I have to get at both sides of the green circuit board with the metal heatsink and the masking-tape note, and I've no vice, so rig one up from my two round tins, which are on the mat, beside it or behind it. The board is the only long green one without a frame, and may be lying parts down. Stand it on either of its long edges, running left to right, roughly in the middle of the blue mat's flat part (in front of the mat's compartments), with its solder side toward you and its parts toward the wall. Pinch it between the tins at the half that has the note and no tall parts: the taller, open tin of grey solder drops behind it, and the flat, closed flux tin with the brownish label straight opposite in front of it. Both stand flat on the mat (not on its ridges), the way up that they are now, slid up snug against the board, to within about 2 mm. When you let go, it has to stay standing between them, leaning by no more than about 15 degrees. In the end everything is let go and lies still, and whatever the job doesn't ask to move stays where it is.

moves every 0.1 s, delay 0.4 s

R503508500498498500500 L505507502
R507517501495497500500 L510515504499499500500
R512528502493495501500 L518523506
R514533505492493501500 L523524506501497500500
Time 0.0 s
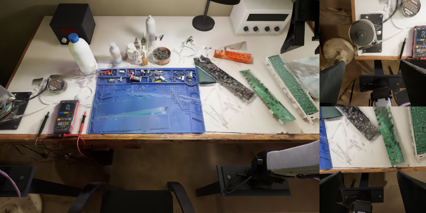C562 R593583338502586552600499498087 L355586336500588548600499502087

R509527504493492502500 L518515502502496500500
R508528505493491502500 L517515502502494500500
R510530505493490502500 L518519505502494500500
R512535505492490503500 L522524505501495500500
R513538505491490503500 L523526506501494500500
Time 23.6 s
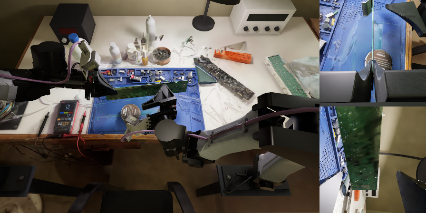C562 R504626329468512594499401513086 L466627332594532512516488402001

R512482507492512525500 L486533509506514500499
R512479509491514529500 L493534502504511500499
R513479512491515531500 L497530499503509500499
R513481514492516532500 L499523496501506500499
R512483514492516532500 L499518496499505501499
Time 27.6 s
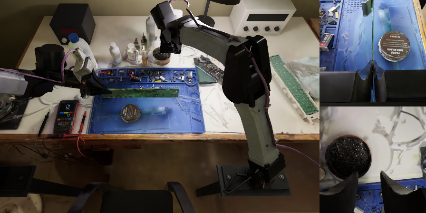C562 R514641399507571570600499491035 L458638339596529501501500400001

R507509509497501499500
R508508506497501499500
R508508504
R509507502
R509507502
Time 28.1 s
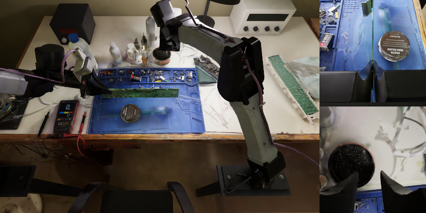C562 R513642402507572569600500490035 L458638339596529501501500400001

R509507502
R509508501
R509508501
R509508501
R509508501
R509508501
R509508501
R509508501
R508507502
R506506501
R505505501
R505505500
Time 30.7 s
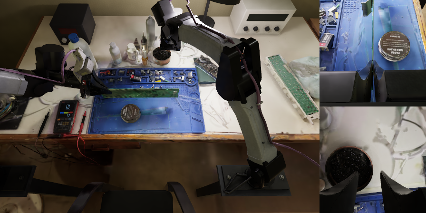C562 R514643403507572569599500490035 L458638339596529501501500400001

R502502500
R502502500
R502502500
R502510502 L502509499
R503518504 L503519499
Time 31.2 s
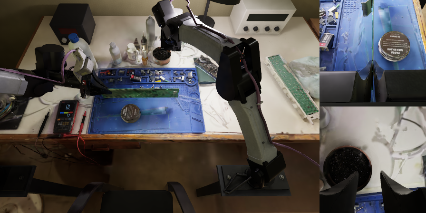C562 R515643403508573568599499490035 L458638339596529501501500400001

R503525503 L503527495
R505532499 L502532490497500502499
R506534496496500498500 L501524486497500502499
R505533495496500498500 L501515485498500502499
R505525496497500498500 L502510485
R505518496497500499500 L503509487
R505513496498500499465 L502510490
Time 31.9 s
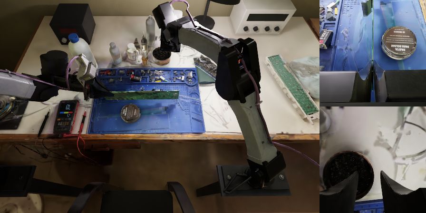C562 R514648405507572570599501489035 L458645340596528501501502400001

R504511496498500499465 L502512492498499502499
R505511496497500499486 L501511493497499502499
R504510496 L501508494497499502499
R504509496 L502506494498499502499
R504509496 L502506494498499502499
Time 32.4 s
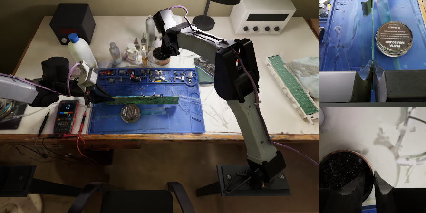C562 R515652405507572569599500489004 L458648337596528501500502400001

R504499496 L502506494498499502499
R504489496 L501506494498499502499
R503479496 L502506494498499502499
R501470498 L501506495497499501499
R500468494503500502496 L500506495497499501499
R499467489505500502496 L500506495497499501499
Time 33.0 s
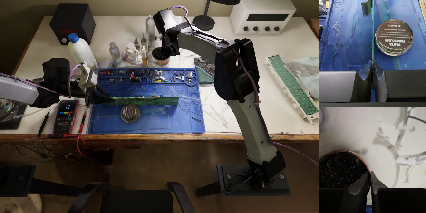C562 R515652404508573568599499490004 L458648337596528501500502400002

R500467474504499502496 L500506495498499502499
R500459465505499503496 L500506495497500502499
R496459471505499503496 L500506495498500502499
R489466467503494502496 L500506495
R483472470504491503497 L500506495
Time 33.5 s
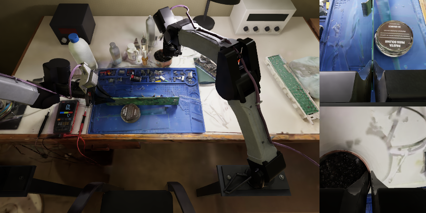C562 R518651400510576564599496490004 L459648337596528501501502400001

R483477472503487503497 L500506495498500502499
R481474477504484503497 L500506495
R476472479504479503497 L500506495
R473473476503475503497 L500505495
R468474474503472503497 L499505496
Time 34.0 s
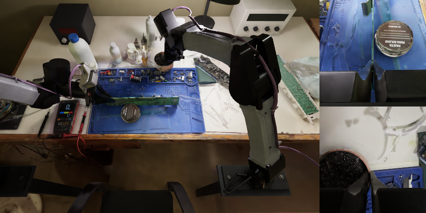C562 R517646389506576565600496495004 L459648337596528501501502400001

R467476473503470503497 L499505496
R465476473503469503497 L499505496
R464476473502469503497 L499504496
R462477473502469504497 L499504496
R461476473503469505497 L499504496
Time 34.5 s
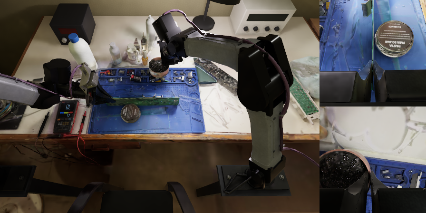C562 R509645382487576564597498522004 L459649337596528502501502400001

R459476472503468505497 L499504496
R459477471503468505497 L499504496
R457477472503468505497 L498504496
R455477474504468505497 L498504496
R457477478504471506497 L499503497
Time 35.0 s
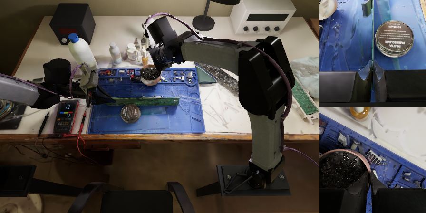C562 R499645375468577555586498552004 L459649337596528502501502400001

R459480481503474505497 L499503497
R467493482501479504497 L499503497
R472503484501482503497 L499503497
R478511486500487503497 L499503497
R482513489501490504497 L499503497
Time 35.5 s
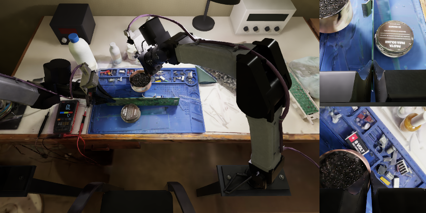C562 R485641367448575540560499580004 L459649337596528502501502400001

R486510489500493503497 L499503497
R492514486499494502497 L499503497
R493517486498495501497 L499503497
R494518485498496500497 L499503497
R494515486498496501497 L499503497
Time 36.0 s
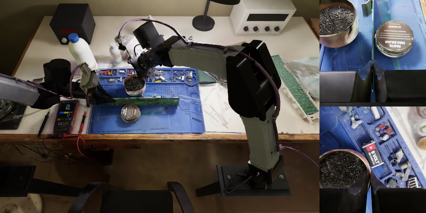C562 R479645366442574535550499587004 L459649337596528502501502400001

R494510487498496501497 L499503497
R495511487498497501497 L499503497
R496514486497497500497 L499503497
R496517485497497500497 L499503497
R497518485496497499497 L499503497
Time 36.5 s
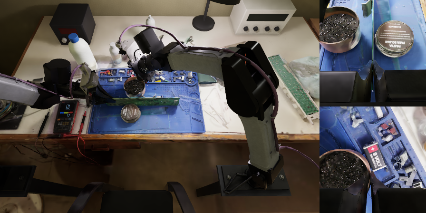C562 R478649365441573534549498587004 L459649337596528502501502400001

R498519484496497498497 L499503497
R499518484496497498497 L499503497
R499519484496497498497 L499503497
R499519484495497498497 L499503497
R500518484495497498497 L499503497
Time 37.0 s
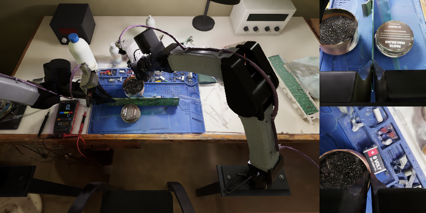C562 R477649366439571535549498587004 L459649337596528502501502400001

R500519484495497498497 L499503497
R500519484495497498497 L499503497
R500519484495497498497 L499503497
R500519484495497498497 L499503497
R500519484495497498497 L499503497
R500518484495497497497 L499503497
R501518485495498497497 L499503497
R502518485495498497497 L499503497
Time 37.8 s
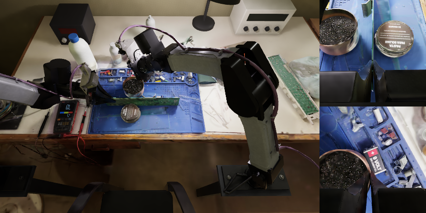C562 R477649366439571536548498588004 L459649337596528502501502400001

R502518485495498497497 L499503497
R502518486495498497497 L499503497
R502518485495498497497 L499503497
R502518485495498497497 L499503497
R502518486495498497497 L499502497
R502518486495498497497 L499503497
R502518485495498497497 L499503497
R502518485495498497497 L499503497
R500500500500500500497 L500500500500500500499
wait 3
R499500497499500499497
R499499495498500497497
R498500493497500496497 L500500499
R497500493497500496497
R495500495498500496497
R492495498500501497497 L500500498
R492496496 L500500498
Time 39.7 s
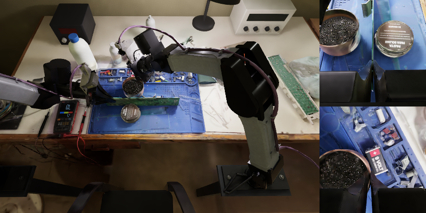C562 R477649364440572533547499588004 L459649337596528502501502400001

R492498495500501499497 L500500498
R493499493
R494500491
R495500490
R497500488
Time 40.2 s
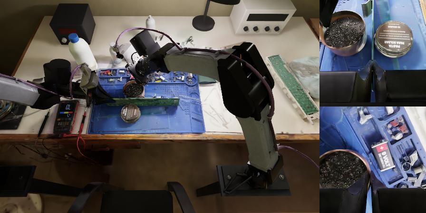C562 R477651362443576531547499588004 L459649336596528502501502400002

R499500488
R501500486
R501500486
R501500487
R501500490
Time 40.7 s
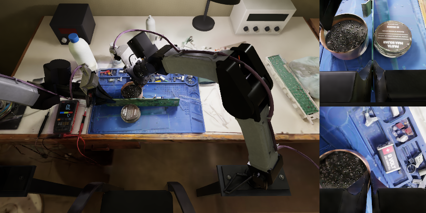C562 R475651361443576532547498588004 L459649336596528502501502400001

R501500490
R501500490
R501500490
R501500491
R501500491
R501500492
R501500493
R501500493
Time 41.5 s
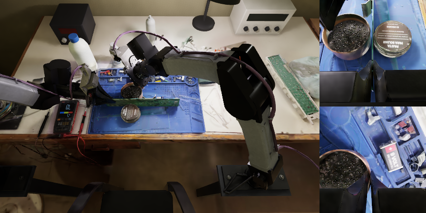C562 R475651359443576532547499588004 L459649336596528501501502400001

R501500493
R501500494
R501500493
R501500493
R501500493
R501500494
R501500494
R501500494
R501500493 L500501500
R501500492 L500501500
R501500491 L499501499
R501500491
R500500491
R500500492
R500500492
R500500492
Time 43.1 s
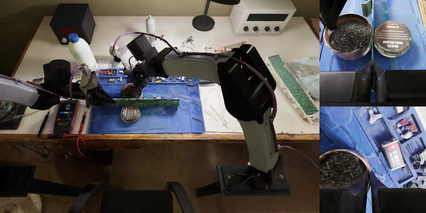C562 R476651358444576532548499587004 L459649335596528501501502400001

R500500493
R500500493
R500500493
R500500493
R500500493
R500500493
R499500494
R498499496
R498499496
R498499497
R498499497
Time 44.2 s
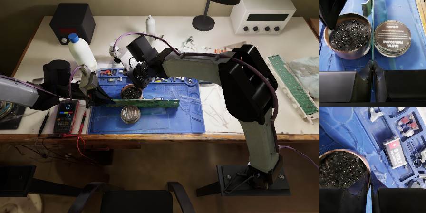C562 R476651357444576533549498587004 L459649335596528500500501400001

R498499497
R498499497
R498499497
R498499497
R498499497
R498499497
R498499497 L500500501500500500532
R498499497 L500500501500500500532
R499499499500499500530 L503493503502500498521
R502499503500500500530 L508478506506502494500
R503497508501501501521 L509467506508503492500
R503495511502502501500 L509459506510503491500
R503486512504502502500 L510445506513503489500
R503478513505503504500 L510430507516503486500
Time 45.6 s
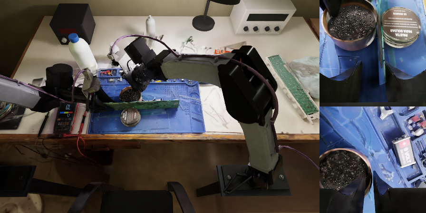C562 R475652354444578529546500589032 L457654334594534503504497400032

R502464514507503506500 L510423507517504485500
R501450517509503508500 L509425506517504485500
R503440519511503510500 L502435504514504487500
R506435518511504510500 L496441503512504489500
R511443515510504508500 L491447500511505490500
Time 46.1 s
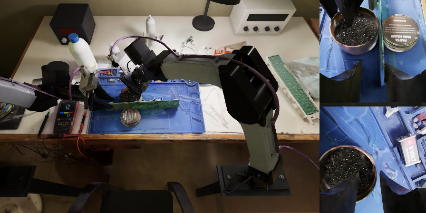C562 R475652352444578527545501589033 L457646335596529505504503400032

R513454514508504507500 L488452502510505491500
R514464515507504505500 L489457501510505492500
R514469516506504504500 L492459501510505492500
R512470518507505504500 L495460500510505492500
R511469520507505505500 L495461501510505492500
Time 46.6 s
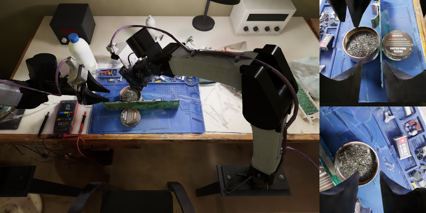C562 R477638350439573530544500590033 L455636335597525507505507400032

R511469520507505505500 L495461501510505492500
R512469520507505505500 L494461501510505492500
R512469520507505504500 L495461501510505492500
R511470521507505504500 L496462501511505492500
R508472522508505505500 L499463500511505492500
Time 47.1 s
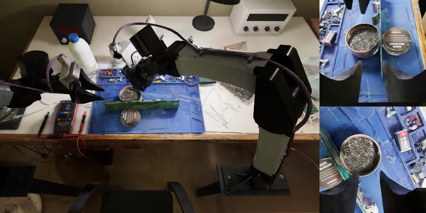C562 R479635347439574529544500590033 L451635335597525507505507400032

R507474523508505505500 L500465500510505492500
R506475523508505505500 L501465501510505492500
R506475525508505505500 L502465501510505492500
R505474525508505505500 L502465502510505492500
R505474525508505505500 L502465502510505492500
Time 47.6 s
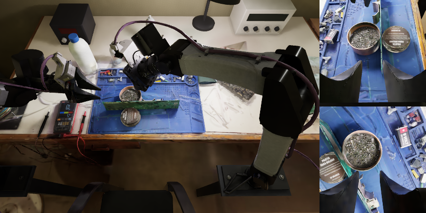C562 R481633346439574529544500590033 L449634335597524507505507400032

R505474525508505505500 L502465502510505492500
R505474525508505505500 L502465502510505492500
R505474525508505505500 L502465502510504492500
R504475523507505505500 L502466502510504493500
R503480518506504504500 L502466502510504493500
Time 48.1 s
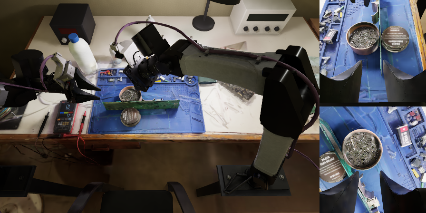C562 R481634345440574529544501590033 L449634335597524506505507400032

R500485513505502502500 L503465503510504492500
R498489509504501502500 L503465503511504492500
R499490509503502502500 L503465503511504492500
R499490508503502502500 L503465503511504492500
R499490508503502501500 L502465503510504492500
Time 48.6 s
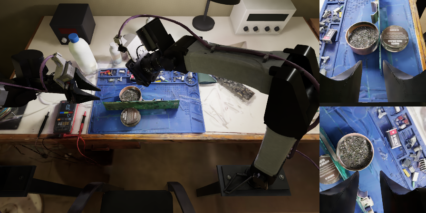C562 R482630349438571533546498589033 L448634334597524506504507400032

R499490508503502501500 L502465503510504492500
R499490508503502502500 L503465503510504492500
R499490508503502502500 L503465503510504492500
R499490508503502502500 L503465503510504492500
R499491508503502501500 L503465503511504492500
R499491508502502501500 L502465503511504492500
R499491508502502501500 L502470502509504494500
R499491508503502502500 L502474502508503495500
R499491508502502501500 L502474502508503495500
R499492507502502501500 L502475503507503495500
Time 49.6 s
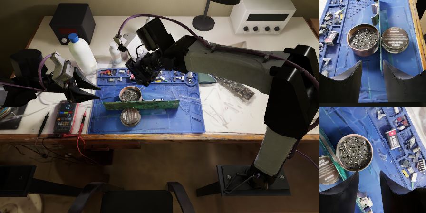C562 R482630350438571534546498589033 L449632335597522506504509400032

R499491507502502501500 L502475503507503495500
R499492507502502501500 L502475502507503495500
R499491508502502501500 L502475503507503495500
R499491508502502501500 L502475503507503495500
R499491508502502501500 L502475503507503495500
R499492507502502501500 L502475503507503495500
R499492507502502501500 L502475503507503495500
R500494507 L502478503506502495500
R500495506 L503482503505502496500
R500495506 L503488504504501498500
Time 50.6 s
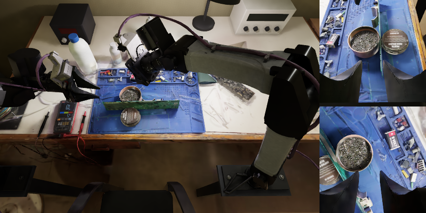C562 R482629350438570534546498589033 L449630334598521505503510401032

R500495506 L503490504503500498500
R500495506 L503491504503500498500
R500495506 L502492504
R500496505 L502492504
R500498503 L502492504
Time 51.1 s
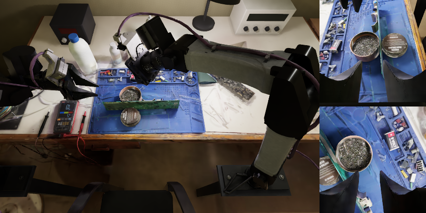C562 R482629350438570534546497589033 L449627334598519504501514401032

L502492504
L502492504
L502493503
L502494503
L501497501
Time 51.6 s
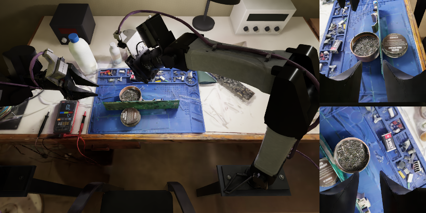C562 R482627351438569536547496588033 L449627334598518504501514401032

L501497501
L500498501
L500498501
R498502496500503500507 L500498501
R497503491499506500507 L501498500
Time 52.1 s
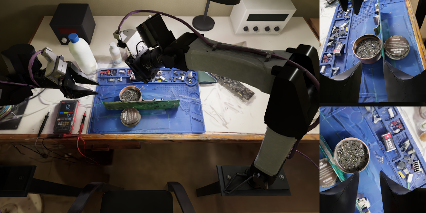C562 R482627351438569536547496588033 L449626335598517504501515401032

R496506483498512500500 L501498500
R495510474497516499500
R495515463496520499500 L501498500
R496518461495523499500
R499519462495527498500 L501498500
R500519463495529498500
R502520463496530498500
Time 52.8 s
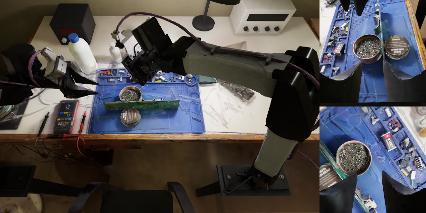C562 R480627347442569544558497581039 L449625335598517504501515401032

R502520465496531499500
R502521466497531499500
R499521468497531499500
R494520470498531500500
R492521470499531501500
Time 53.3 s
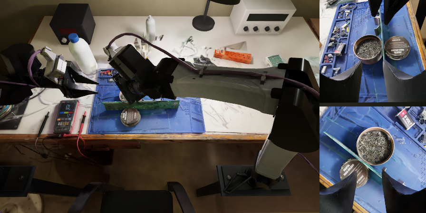C562 R477631332459572556580499560039 L449625335598517504502516401032

R491520471500530501500
R491519472501529502500
R491519477501525503500
R492520481502522503500
R494527486502517502500
